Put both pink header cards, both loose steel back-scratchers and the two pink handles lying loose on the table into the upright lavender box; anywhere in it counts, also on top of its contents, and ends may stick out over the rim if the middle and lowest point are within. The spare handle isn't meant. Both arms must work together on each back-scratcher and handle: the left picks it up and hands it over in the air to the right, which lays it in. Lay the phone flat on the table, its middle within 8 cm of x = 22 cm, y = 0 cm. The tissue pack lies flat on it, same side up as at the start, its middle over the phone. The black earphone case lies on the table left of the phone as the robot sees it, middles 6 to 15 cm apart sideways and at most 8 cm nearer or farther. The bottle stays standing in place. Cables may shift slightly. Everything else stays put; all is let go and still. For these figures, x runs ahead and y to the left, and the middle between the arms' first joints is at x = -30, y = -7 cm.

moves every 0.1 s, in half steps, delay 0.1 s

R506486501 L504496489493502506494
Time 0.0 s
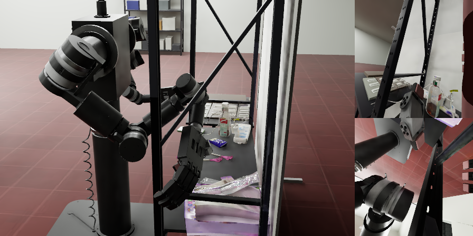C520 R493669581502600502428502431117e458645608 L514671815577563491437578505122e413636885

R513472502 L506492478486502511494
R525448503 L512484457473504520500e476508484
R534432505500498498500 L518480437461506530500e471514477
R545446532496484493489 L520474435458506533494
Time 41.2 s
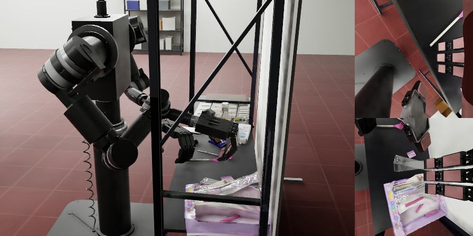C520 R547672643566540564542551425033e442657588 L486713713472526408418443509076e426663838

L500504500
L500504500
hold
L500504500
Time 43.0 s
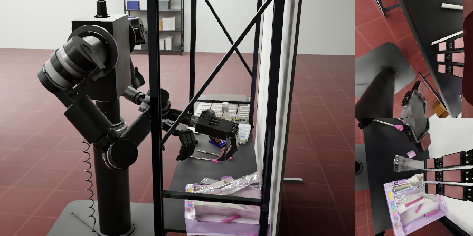C520 R547672643566540564542551425033e442657588 L488714725478525406418443503076e416661843

L529502551500490502500e486492519
L534502546500490500500
L541500541500488500500
L544500538500490500500e515498513
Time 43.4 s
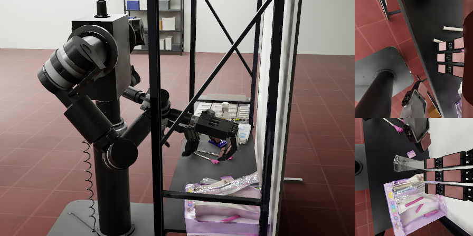C520 R547672643566540564542551425033e442657588 L495714735486525404418443497076e412660845

L549500531500490500500e525500511
L553502528502490500500
L555500521500490500500
L558498517500490500500
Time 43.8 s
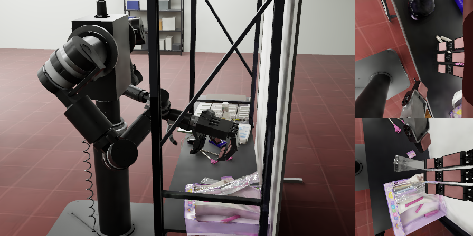C520 R547672643566540564542551425033e442657588 L505714741494525403419443490076e416660847

L536476507
L514456499
L529462490507492496500
L552472483515484495500
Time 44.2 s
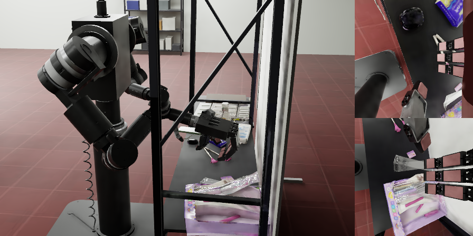C520 R547672643566540564542551425033e442657588 L513709743499527404419443485076e423660847

L556490466525472493493
L557508458533462489493
L551514451533460489500
L551516451535462489495
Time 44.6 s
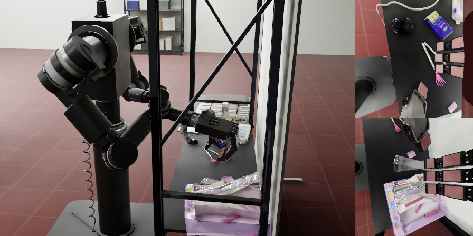C520 R547672643566540564542551425033e442657588 L525709738523546414423455455068e427665826

L545520460523474493500
L537524472511488496500
L523516491506494499500
L505502497
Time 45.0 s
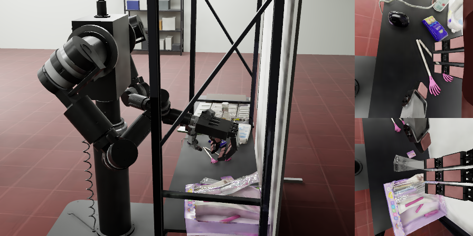C520 R547672643566540564542551425033e442657588 L534714731539557427430466437064e430664801

hold
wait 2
L500498498499494506500
L498496498499488515500
L494492493495476527514
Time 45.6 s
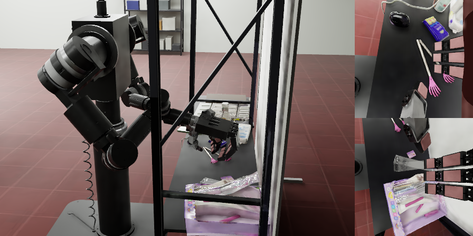C520 R547672643566540564542551425033e442657588 L534714731539559429434464434063e431663797

L492488489493464538514
L493488487492472530508
L498490488494482520500
L500496498498490511500e526492489
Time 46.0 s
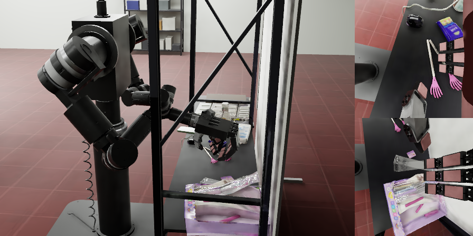C520 R547672643566540564542551425033e442657588 L533712730539565435458450424080e434658784

L501496496e520500506
hold
hold
hold
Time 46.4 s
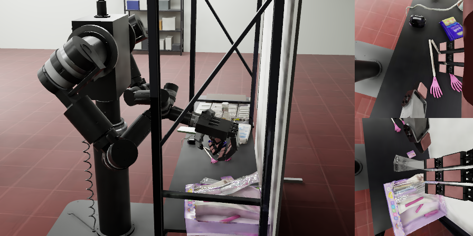C520 R547672643566540564542551425033e442657588 L533712730539566436462448424080e438657783

hold
L500502500
L502504500
L502506500
L502506500e517504513
L500504500e520504516
L502502502
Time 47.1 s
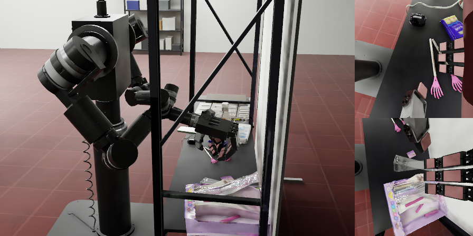C520 R547672643566540564542551425033e442657588 L533713729539566436462448424080e439658784

L502504502
L502504500
L502504500
L500506500e517502513
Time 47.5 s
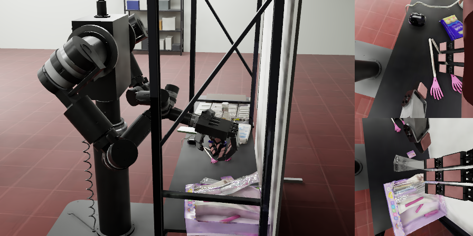C520 R547672643566540564542551425033e442657588 L533714730539566436462448424080e441658785

L500506500e519504514
L502504502
L502504500
L500500500
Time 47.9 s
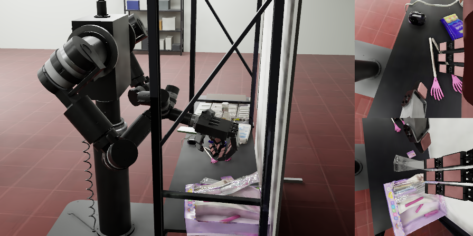C520 R547672643566540564542551425033e442657588 L533715730539566436462448424080e443658786

L500500500
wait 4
L487500498
L475498499
L459498498
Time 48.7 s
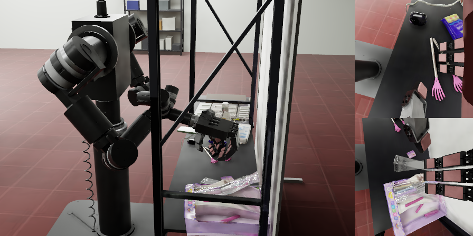C520 R547672643566540564542551425033e442657588 L532715730539566436462448424081e441658787

L449500498
L439502500e467512519
L434502499e466512521
L434500499
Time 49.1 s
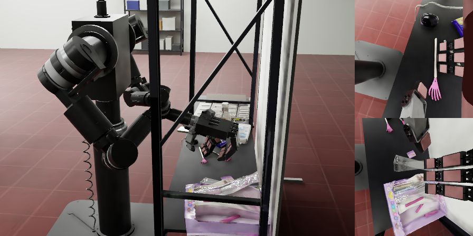C520 R547672643566540564542551425033e442657588 L520714729539566436462448424080e434660789

L433500499500502500500
L433502499
L433502499
L441500500
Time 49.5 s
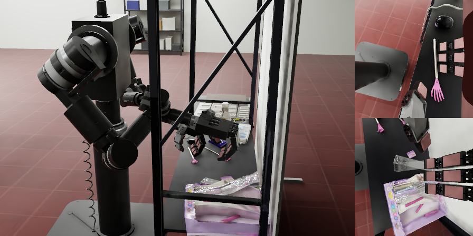C520 R547672643566540564542551425033e442657588 L506714729539566435461448424080e425662791

L447500499500502500500
L459502500e482504514
L469502500e492504512
L485500499
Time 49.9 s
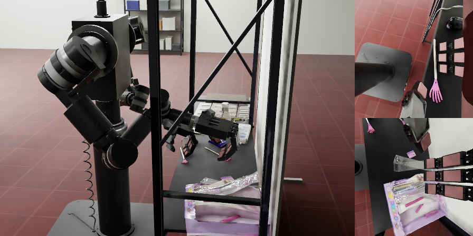C520 R547672643566540564542551425033e442657588 L496715729538566435461448424080e419662793

L496500499
hold
hold
L504486501500502500500
L509474502502504500500
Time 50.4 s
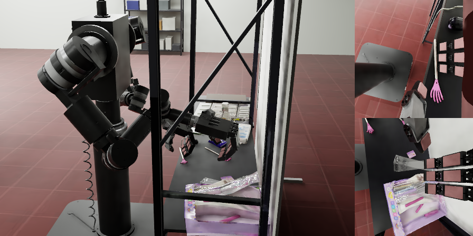C520 R547672643566540564542551425033e442657588 L495714729538566435460448424080e419662794

L513484512508520490478
L515496522516538480478
L514504530522542475488
L514506530521540471484
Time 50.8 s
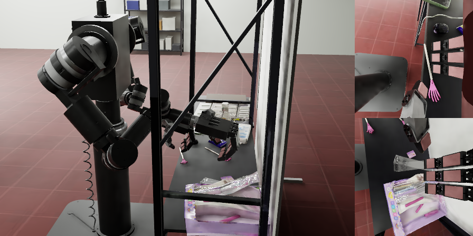C520 R547672643566540564542551425033e442657588 L498711732532568434441459430049e420664803

L514508530522536467500e482506573
L512510530523534463500e469500561
L506514529523528461500
L509514527524526458500
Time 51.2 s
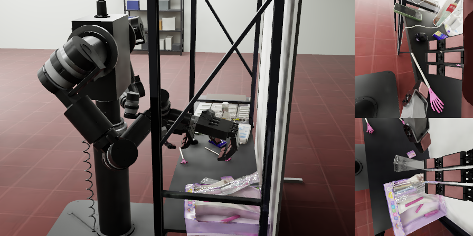C520 R547672643566540564542551425033e442657588 L501713738533570437418489445042e418665818

L511514524523520454500e491500516
L511514524523512451500e463498481
L504520518522508455500
L503522514518506460500
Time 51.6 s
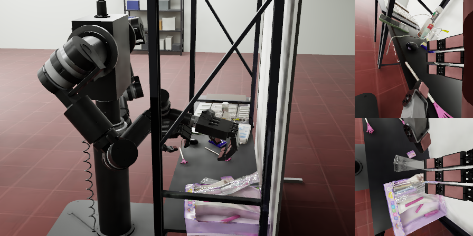C520 R547672643566540564542551425033e442657588 L503715743549566443414527456042e415665819

L502530508512504477500
L498538500505502493500
L500528498
L500520498
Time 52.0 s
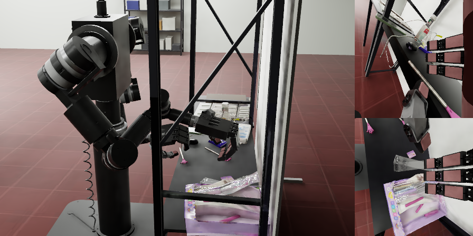C520 R547672643566540564542551425033e442657588 L504722744557561446418541460042e413664808

L500510500
Le490498492
Le491498494
hold
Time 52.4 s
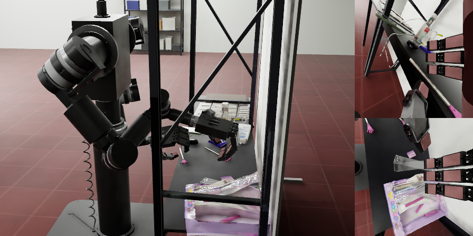C520 R547672643566540564542551425033e442657588 L504724744557561446418542461042e412664804

hold
hold
hold
hold
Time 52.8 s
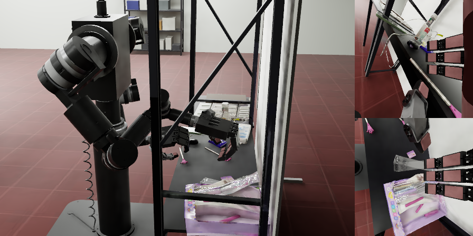C520 R547672643566540564542551425033e442657588 L504724744557561446418542460042e412664804

hold
L500502500498500502500
L500502502500500502495
L500502502504498499495e483492475
L500502500509496496495e481488457
L496502503515494495494
